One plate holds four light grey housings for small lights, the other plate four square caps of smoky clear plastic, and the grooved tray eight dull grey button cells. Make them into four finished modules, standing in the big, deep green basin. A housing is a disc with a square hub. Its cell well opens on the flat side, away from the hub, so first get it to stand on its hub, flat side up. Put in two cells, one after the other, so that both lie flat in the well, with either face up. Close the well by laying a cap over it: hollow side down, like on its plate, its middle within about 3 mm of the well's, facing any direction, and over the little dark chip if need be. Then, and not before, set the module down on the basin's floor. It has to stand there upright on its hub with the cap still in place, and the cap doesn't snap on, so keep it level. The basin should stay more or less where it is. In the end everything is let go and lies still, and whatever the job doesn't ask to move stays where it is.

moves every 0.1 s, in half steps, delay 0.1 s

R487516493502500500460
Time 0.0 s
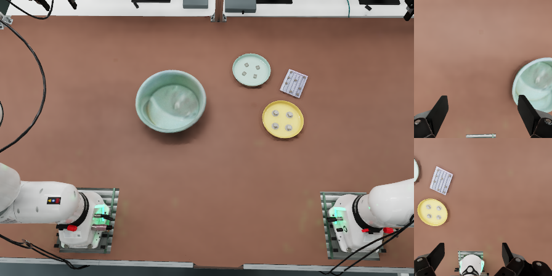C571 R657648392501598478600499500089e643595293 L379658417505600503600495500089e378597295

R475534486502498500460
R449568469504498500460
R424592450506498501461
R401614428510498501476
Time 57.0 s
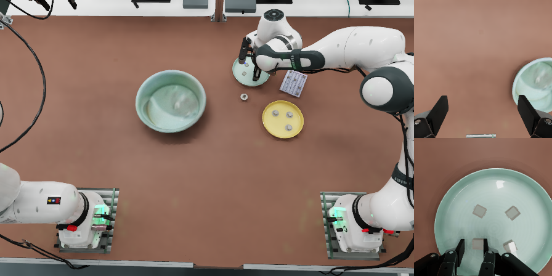C571 R555757418499600497523503597033e620637334 L379658417505600503600495500089e378597295

R501504510506498499500
R503504506
R504502504
R506502503
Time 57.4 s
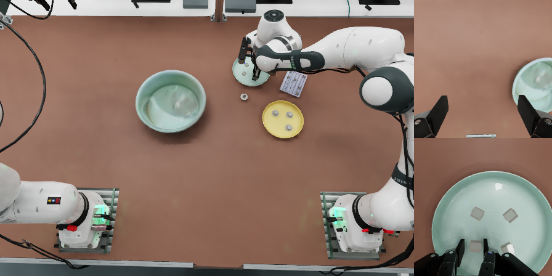C571 R555758419498600499523502597033e620637334 L379658417505600503600495500089e378597295

R506500501
R506500501
R506500501
R506500501
R506500501
R506500501
R504500498
hold
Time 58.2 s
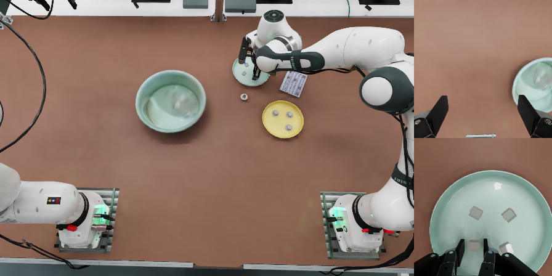C571 R555758419499600500522501597033e620637334 L379658417505600503600495500089e378597295

hold
hold
hold
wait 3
R502498498
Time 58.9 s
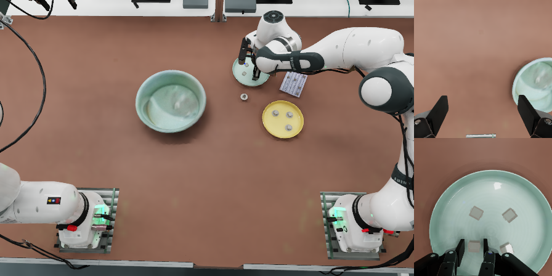C571 R555758419499600500522500598033e620638334 L379658417505600503600495500089e378597295

R502496498
R502496498
R502496498500502498471
R502496498500502498471
R502496498500502498471
R502496498500502498485
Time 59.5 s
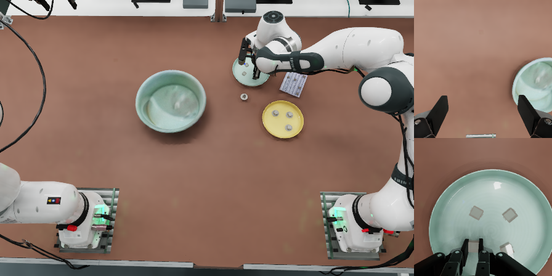C571 R555759419499600500522500598020e620638334 L379658417505600503600495500089e378597295

R502496498500502500484
R502496498498502500484
R502496498
R502496498
R502496498
R502496498
R500474498
R500454496
R486438460
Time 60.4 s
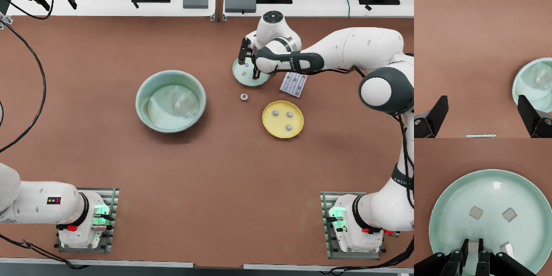C571 R555758419500600500522500597020e620637333 L379658417505600503600495500089e378597295

R471428425
R454444379
R447462346
R451482348
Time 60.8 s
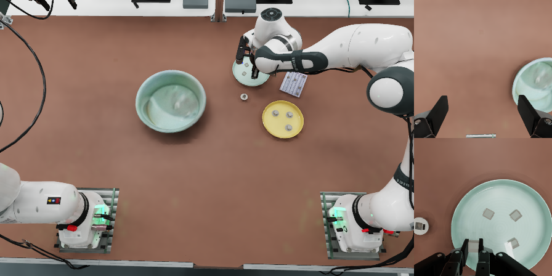C571 R551750412500600501523499597020e619630329 L379658417505600503600495500089e378597295

R457494361
R472508397
R483518430
R490514461
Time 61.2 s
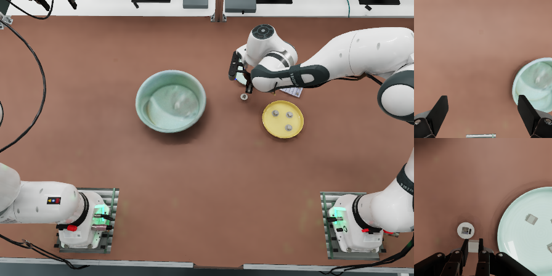C571 R545749393502600500522500597020e618621323 L379658417505600503600495500089e378597295

R494508481
R495502493
R494498497
R496496498
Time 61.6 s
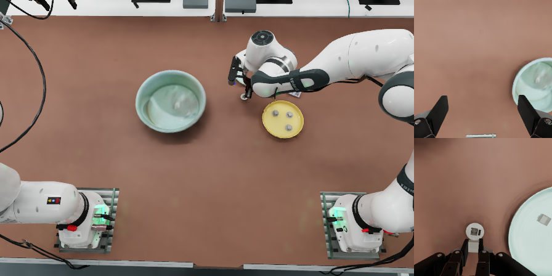C571 R544751390501600500522500597020e618621322 L379658417505600503600495500089e378597295

R496496496
R496496496
R496496496
R496496496
R498496496
R498498496
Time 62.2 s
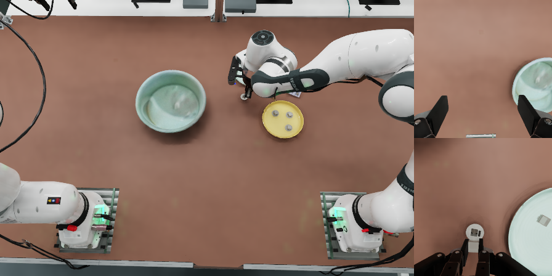C571 R544751390500600500523500597020e618621322 L379658417505600503600495500089e378597295

hold
hold
hold
hold
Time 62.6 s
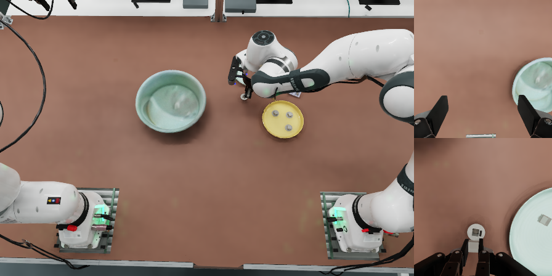C571 R544751390500600499523501597020e618620322 L379658417505600503600495500089e378597295

hold
R494506501
R486512503
R479518506
R473524507
R473526507
R475528510
R479526512
R481524514
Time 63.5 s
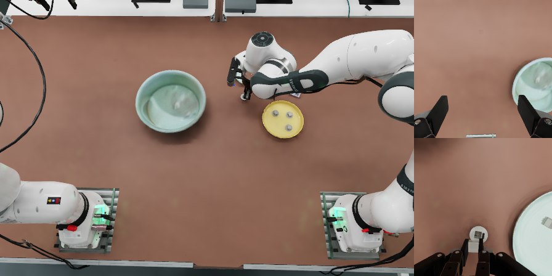C571 R542752389499600499523501597020e617621322 L379658417505600503600495500089e378597295

R482520516
R482518516
R482518516
R483518514
R483518514
R483518514
R483518514
R483518514
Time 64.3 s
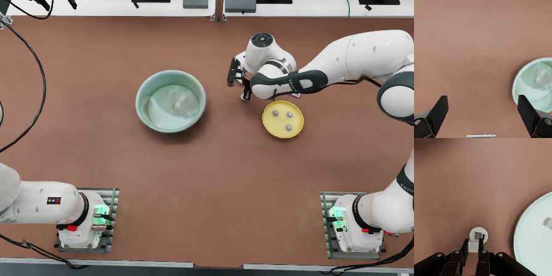C571 R542753389499600499523501597020e617622323 L379658417505600503600495500089e378597295

R483518514
R489514511
R495508510
R501500506
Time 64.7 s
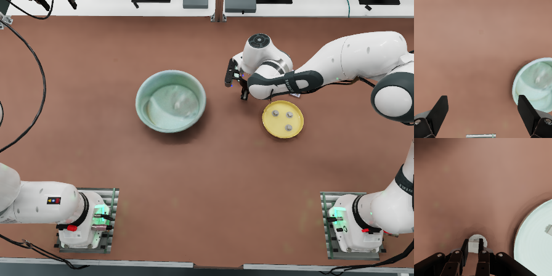C571 R540755390499600499523502597020e615624324 L379658417505600503600495500089e378597295

R503496506
R504494504
R504496502
R506496503
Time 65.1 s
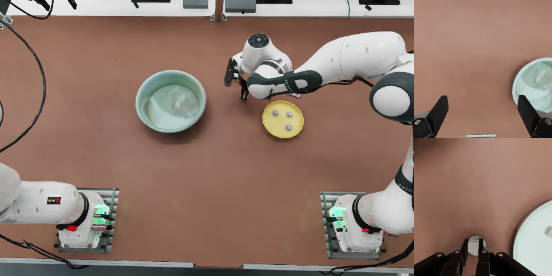C571 R540756390498600499523502597020e615624324 L379658417505600503600495500089e378597295

R506496503
R506496503
R506496503
R506496503
R506496501
R506496501
R506498501
R504498498
R504496498
R504496498
R504498498
R504496498
R504496498
R504498498
R504498498
R504496498
R504496498
R504494498
R504490498
R504490498
R506490499
R506492497
R506494497
R506496497
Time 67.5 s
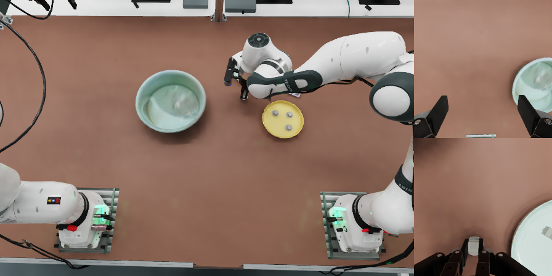C571 R540755391499600499523501597020e615624324 L379658417505600503600495500089e378597295

R506496497
R506496497
R506498497
R506498497
R506498497
R504498496
R504498496
R504498496
R504498496
R504498496
R504498496
R502498496
R502498496
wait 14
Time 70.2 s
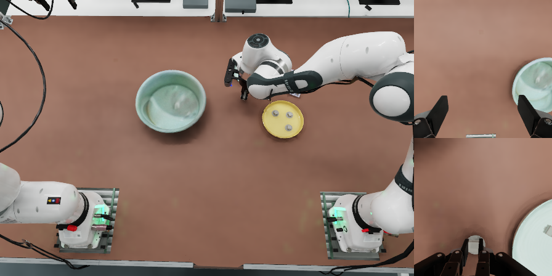C571 R540755390500600499523501597020e615624324 L379658417505600503600495500089e378597295

hold
hold
hold
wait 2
R500502502500500500528
